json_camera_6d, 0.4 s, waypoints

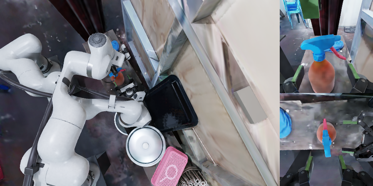R -161 -147 950, 0 16 99, 48 87 -14, 50. L -122 -92 1045, -48 -79 39, 87 -49 9, 86. Camera 1188, 0 -16 -99
{"right": {"position": [-0.161, -0.147, 0.950], "rotation": [0.877, -0.474, 0.078, 0.481, 0.865, -0.144], "gripper": 0.050}, "left": {"position": [-0.122, -0.092, 1.045], "rotation": [-0.125, -0.384, -0.915, 0.870, -0.486, 0.086], "gripper": 0.086}}

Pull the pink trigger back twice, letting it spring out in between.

{"right": {"position": [-0.162, -0.148, 0.938], "rotation": [0.877, -0.474, 0.079, 0.480, 0.865, -0.143], "gripper": 0.050}, "left": {"position": [-0.124, -0.098, 1.048], "rotation": [-0.125, -0.377, -0.918, 0.866, -0.492, 0.084], "gripper": 0.086}}
